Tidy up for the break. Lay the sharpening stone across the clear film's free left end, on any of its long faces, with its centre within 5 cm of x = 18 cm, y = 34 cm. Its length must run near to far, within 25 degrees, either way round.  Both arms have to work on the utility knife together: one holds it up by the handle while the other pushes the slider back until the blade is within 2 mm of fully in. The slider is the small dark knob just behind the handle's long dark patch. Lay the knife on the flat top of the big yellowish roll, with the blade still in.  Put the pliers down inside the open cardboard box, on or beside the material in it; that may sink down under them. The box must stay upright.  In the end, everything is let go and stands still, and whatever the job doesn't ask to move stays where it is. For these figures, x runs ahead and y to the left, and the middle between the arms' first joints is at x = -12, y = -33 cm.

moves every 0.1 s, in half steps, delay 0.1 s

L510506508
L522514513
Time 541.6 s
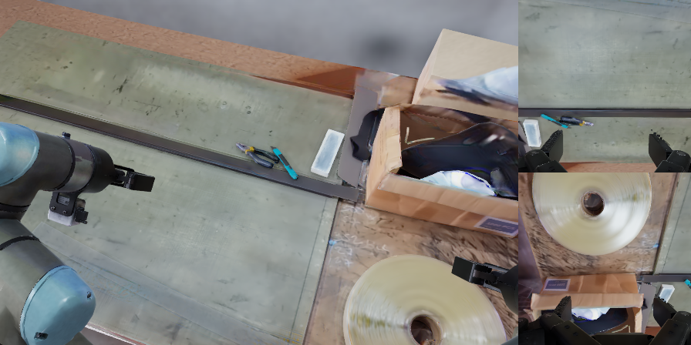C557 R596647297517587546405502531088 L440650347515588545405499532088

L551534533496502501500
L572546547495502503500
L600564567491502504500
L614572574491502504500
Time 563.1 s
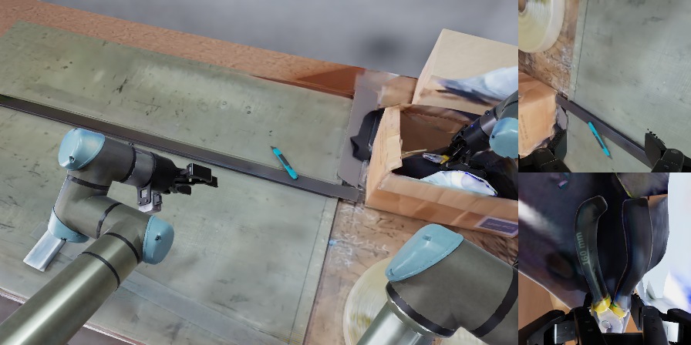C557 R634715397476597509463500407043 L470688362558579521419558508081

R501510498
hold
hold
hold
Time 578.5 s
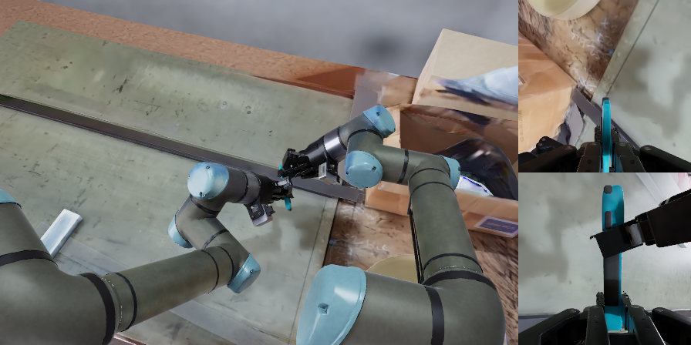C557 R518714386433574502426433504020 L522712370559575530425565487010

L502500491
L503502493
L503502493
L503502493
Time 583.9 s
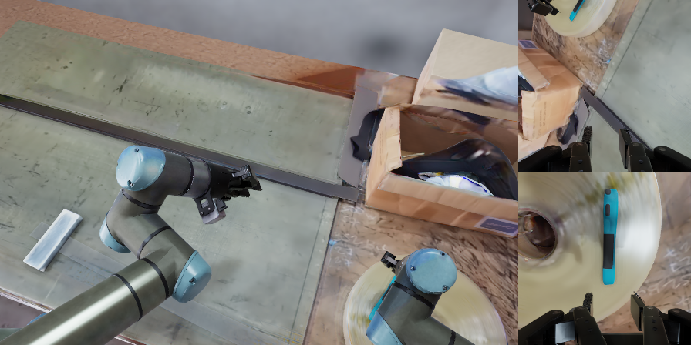C557 R592722319522594526423500564044 L499682358559575529425565487031

R500476500
R500488500
hold
hold
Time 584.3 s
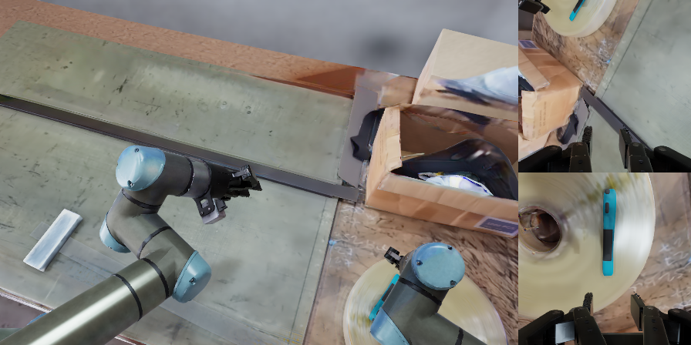C557 R592717319522594526423500564044 L499682358559575529425565487031

hold
hold
hold
hold
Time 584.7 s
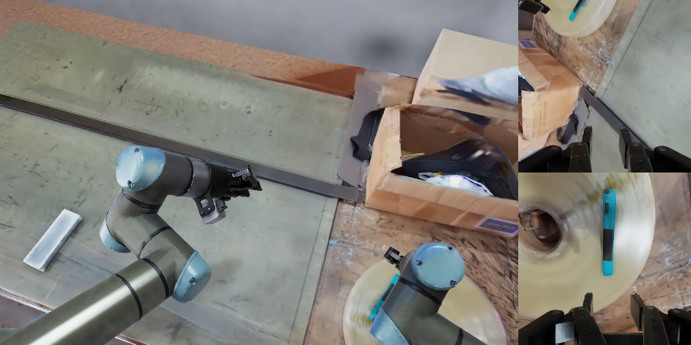C557 R592717319522594526423500564044 L499682358559575529425565487031

hold
hold
hold
hold
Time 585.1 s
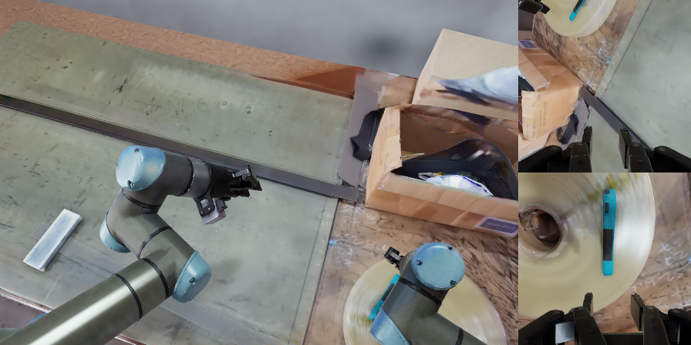C557 R592716319522594526423500564044 L499682358559575529425565487031

hold
hold
hold
hold
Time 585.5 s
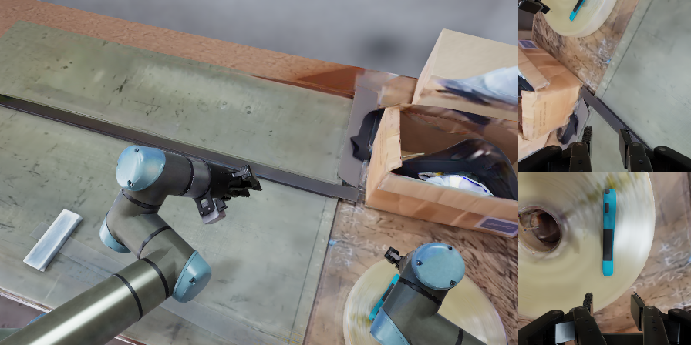C557 R592717319522594526423500564044 L499682358559575529425565487031

done
